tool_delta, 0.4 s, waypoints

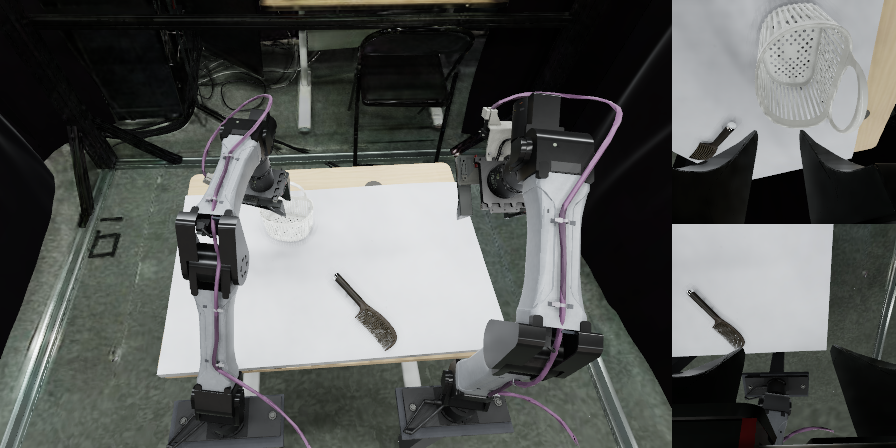R 275 606 444, -5 89 46, 100 2 5, 87. L -123 777 584, 2 99 11, 19 -11 98, 41. Camera 923, 0 83 56, 100 -1 0

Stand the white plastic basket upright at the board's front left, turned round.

L502478561508500503499
